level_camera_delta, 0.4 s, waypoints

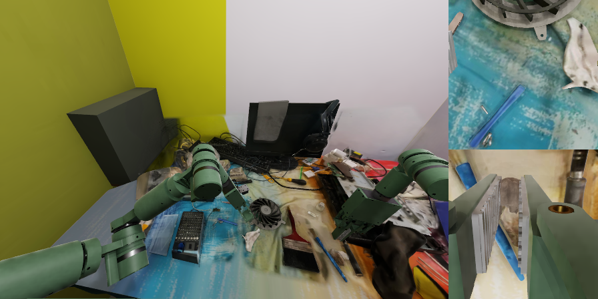R 414 555 264, -12 99 -2, 97 11 -22, 11. L 82 520 346, 39 91 17, 39 0 -92, 84. Base. Camera 620, 0 56 83, 100 0 0

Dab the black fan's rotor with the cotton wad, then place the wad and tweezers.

R498542496500500500501 L500500500500500500501 B500500500
